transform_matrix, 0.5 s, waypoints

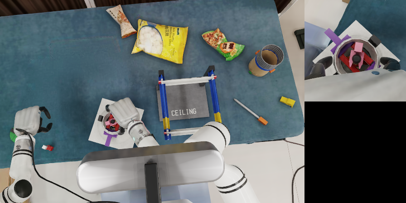R 359 117 157, -18 46 -87, 93 38 1, 90, tips -2 79 137, -11 158 146, -18 69 92, -34 75 80, -50 77 69. L 388 351 169, 7 -41 -91, 99 15 0, 16, tips -2 100 114, 16 117 144, 21 69 88, 37 74 78, 53 78 69. Camera 199 -6 1119, 22 -3 -97, -11 -99 0
right matrix: -0.332 0.926 -0.180 0.359 0.806 0.378 0.456 0.117 0.491 0.007 -0.871 0.157; gripper: 0.090; thumb: -0.002 0.079 0.137; index: -0.011 0.158 0.146; middle: -0.018 0.069 0.092; ring: -0.034 0.075 0.080; little: -0.050 0.077 0.069
left matrix: -0.137 0.988 0.067 0.388 0.898 0.153 -0.413 0.351 -0.418 0.004 -0.908 0.169; gripper: 0.016; thumb: -0.002 0.100 0.114; index: 0.016 0.117 0.144; middle: 0.021 0.069 0.088; ring: 0.037 0.074 0.078; little: 0.053 0.078 0.069

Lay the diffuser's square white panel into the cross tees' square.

right matrix: -0.341 0.922 -0.184 0.358 0.798 0.387 0.462 0.120 0.497 0.011 -0.868 0.157; gripper: 0.035; thumb: -0.002 0.082 0.136; index: -0.011 0.153 0.147
left matrix: -0.136 0.988 0.067 0.388 0.898 0.152 -0.414 0.351 -0.419 0.004 -0.908 0.169; gripper: 0.021; middle: 0.020 0.069 0.088
